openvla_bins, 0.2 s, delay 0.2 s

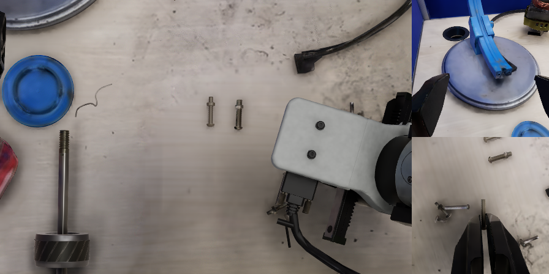R 86 18 659, -46 -5 88, 31 -94 11, 3. L -196 -93 616, 27 -90 35, 96 26 -7, 82. Camera 694, -4 -5 -100

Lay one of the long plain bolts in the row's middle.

128 126 130 122 129 186 0 128 128 128 128 128 128 255
